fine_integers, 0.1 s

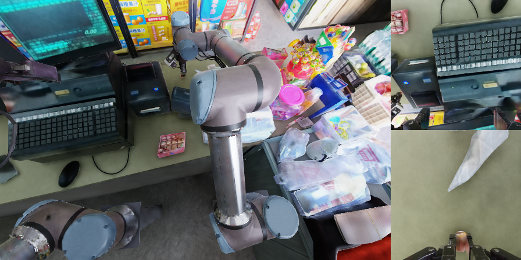R 750 -20 37, -1 0 -100, -100 -9 1, 17. L 376 343 438, 51 0 -86, 0 100 1, 87. Camera 74 1 766, 39 -8 -92, -9 -99 5
75020,-1988,3736,23097,-21192,-58,1690,37616,34323,43837,62,26092,55,8707

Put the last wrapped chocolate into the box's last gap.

74987,-1934,5338,23119,-21178,-56,23,37617,34323,43839,63,26092,55,8712
